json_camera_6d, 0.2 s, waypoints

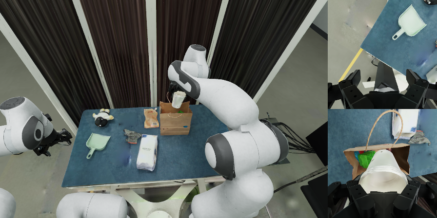R 86 -74 999, -19 60 78, -98 -16 -12, 66. L -489 186 799, -2 63 78, 78 -47 40, 85. Camera 1090, 2 -63 -78
{"right": {"position": [0.086, -0.074, 0.999], "rotation": [-0.055, 0.787, -0.614, -0.980, -0.161, -0.119], "gripper": 0.066}, "left": {"position": [-0.489, 0.186, 0.799], "rotation": [-0.621, -0.614, 0.487, 0.784, -0.474, 0.401], "gripper": 0.085}}

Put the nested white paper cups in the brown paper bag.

{"right": {"position": [0.076, -0.076, 1.002], "rotation": [-0.027, 0.831, -0.555, -0.991, -0.093, -0.092], "gripper": 0.066}, "left": {"position": [-0.489, 0.186, 0.799], "rotation": [-0.622, -0.614, 0.486, 0.783, -0.474, 0.402], "gripper": 0.085}}
